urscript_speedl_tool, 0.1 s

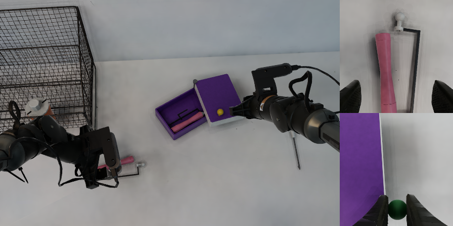R 203 704 427, -11 81 57, 98 0 20, 16. L -149 728 276, 40 91 10, 23 0 -97, 59. Camera 783, 0 87 49, 100 0 0

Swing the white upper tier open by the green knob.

speedl(in_tool([0.090, 0.067, 0.064, -0.07, -0.01, 0.10]), a=5) # right
rq_move(227) # right
speedl(in_tool([0.000, 0.000, 0.000, 0.00, 0.00, 0.00]), a=5) # left
rq_move(105) # left
